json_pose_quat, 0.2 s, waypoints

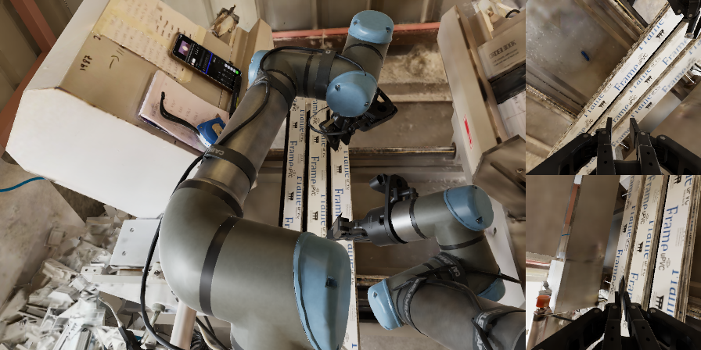R 475 3 250, 22 72 -66, 20 -70 -69, 7. L 686 -13 318, 1 16 -99, -63 77 12, 30. Camera 3 9 1060, 61 16 -78, 9 -99 -13
{"right": {"position": [0.475, 0.003, 0.250], "rotation": [0.386, -0.910, -0.050, -0.140], "gripper": 0.007}, "left": {"position": [0.686, -0.013, 0.318], "rotation": [0.031, -0.330, 0.940, 0.075], "gripper": 0.030}}

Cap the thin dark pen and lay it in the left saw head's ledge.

{"right": {"position": [0.472, 0.002, 0.255], "rotation": [0.379, -0.899, -0.127, -0.180], "gripper": 0.000}, "left": {"position": [0.683, -0.027, 0.296], "rotation": [0.020, -0.354, 0.933, 0.064]}}
